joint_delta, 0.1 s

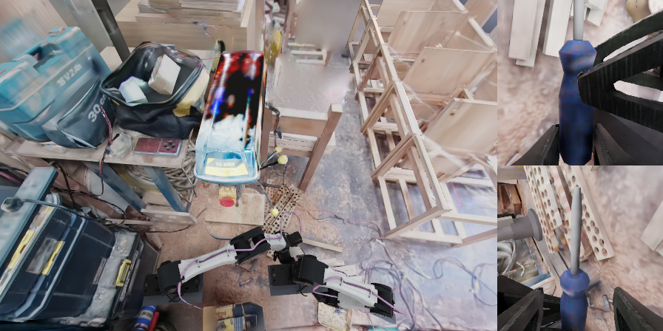R joints -112 196 76 -19 -35 -60, 71 -306 152, 76 36 -54, -52 -17 -84, 49. L joints -71 193 137 -27 29 -2, 79 -256 156, -43 -24 -87, -84 -26 48, 22. Camera -108 -44 1403, 55 -3 -83, -7 -100 0

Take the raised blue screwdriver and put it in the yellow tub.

R516509497504464518501 L499495501506500506478
